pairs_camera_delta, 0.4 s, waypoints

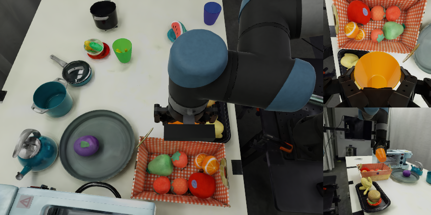R 54 39 557, 3 37 93, -100 -1 3, 74. Camera 750, 1 -46 -89

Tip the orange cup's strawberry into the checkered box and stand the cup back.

position x=-4 y=-76 z=+132 rotation rx=-22.7 ry=+7.1 rz=+20.8 grip=-40
